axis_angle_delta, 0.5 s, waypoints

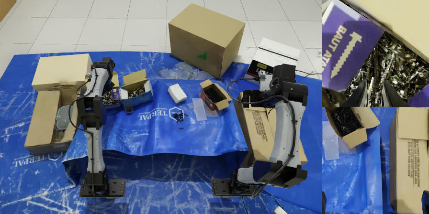R 282 -360 304, 48 0 -88, -2 -100 -1, 98. L 488 368 86, 9 37 -93, 81 -56 -14, 17. Camera -185 32 988, 54 0 -84, 0 -100 -1

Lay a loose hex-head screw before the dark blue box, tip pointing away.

left position: 0.1 0.6 -3.9; rotation: 0.47 0.76 0.44 4.3; gripper: 1.6
